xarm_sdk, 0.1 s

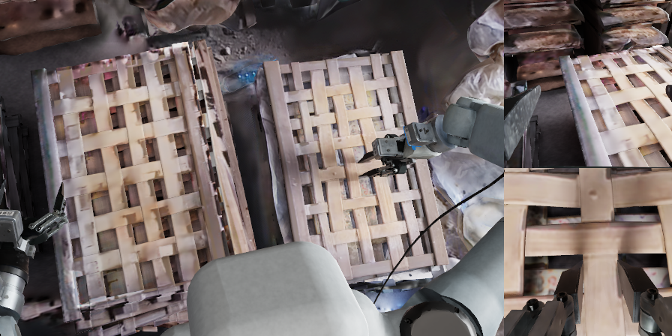R 420 -326 217, 10 57 -82, 100 -5 9, 30. L 417 333 540, 94 -25 -24, -26 -97 0, 101. Camera -21 34 1588, 34 -7 -94, -21 -98 0
right.set_servo_cartesian([420.4, -326.0, 216.7, 174.0, -34.8, 90.7])
right.set_gripper_position(251)
left.set_servo_cartesian([417.4, 333.1, 539.7, 179.5, -76.0, -14.6])
left.set_gripper_position(850)

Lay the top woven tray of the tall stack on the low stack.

right.set_servo_cartesian([420.2, -325.0, 207.7, 173.7, -34.9, 91.0])
right.set_gripper_position(0)
